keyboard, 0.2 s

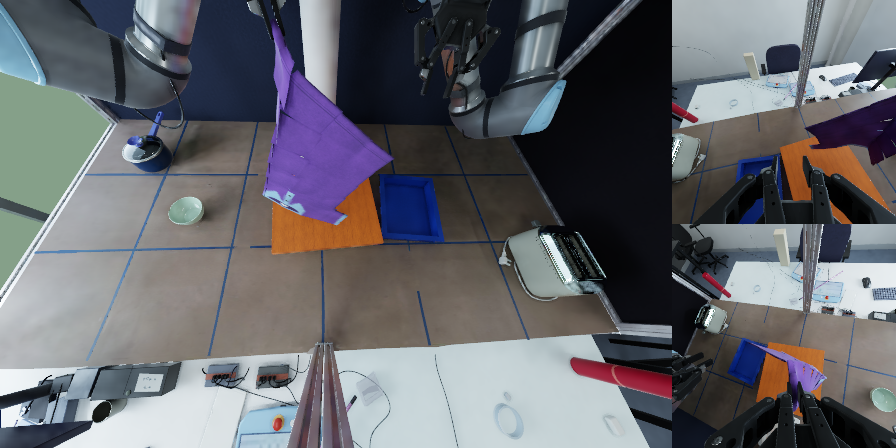R -77 124 351, 23 96 -16, -94 18 -29, 12. L 208 215 391, -9 81 -58, -98 2 18, 42. Camera 815, 5 91 41, 100 -5 0

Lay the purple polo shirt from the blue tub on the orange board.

R> x11 L> a5 f5 s2 k4 e2 l2 x1
